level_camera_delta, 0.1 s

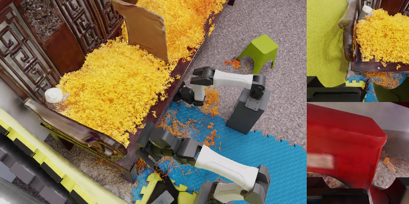R 139 1561 987, -62 35 70, 69 -17 70, 59. L -23 1022 366, -67 66 33, 44 0 90, 73. Camera 1592, 0 86 50, 100 0 0

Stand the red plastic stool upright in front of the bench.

R503496506502501501499 L500500500
